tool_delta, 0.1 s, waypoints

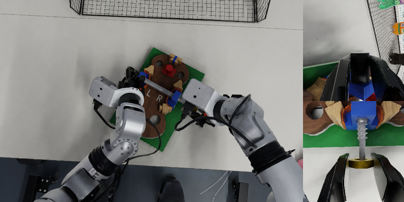R 102 751 157, -45 86 23, 49 2 87, 28. L -54 743 242, -7 59 80, 36 -74 57, 22. Camera 823, 0 97 23, 100 0 0

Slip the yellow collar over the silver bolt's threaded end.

R513501505500501500488 L501500500501501500488
